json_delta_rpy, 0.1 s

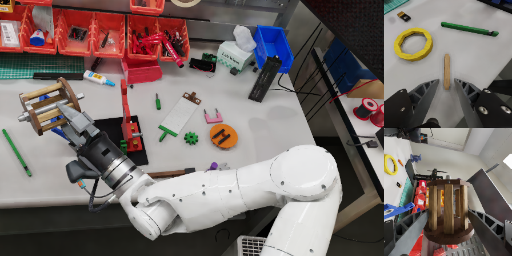R 430 163 268, 59 77 24, -20 -15 97, 70. L 377 480 31, 40 -28 -87, -58 -82 -1, 30. Camera -15 -8 858, 60 -15 -79, 0 -98 18

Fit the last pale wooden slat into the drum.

{"right": {"grip": 0.35}, "left": {"position": {"x": 1.6, "y": 0.2, "z": -2.6}, "rotation": {"roll": 0.5, "pitch": 0.0, "yaw": 0.0}}}
